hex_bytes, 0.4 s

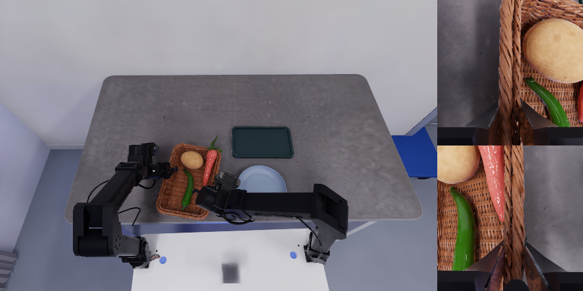R -23 905 338, -28 78 56, 87 45 -19, 16. L -177 912 430, 49 78 39, 87 -47 -15, 13. Camera 979, 1 86 52, 100 -1 0

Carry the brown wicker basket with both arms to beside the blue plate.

78F87B8CA7FE7FE7FEFFF78C7868C180380B80DFFF
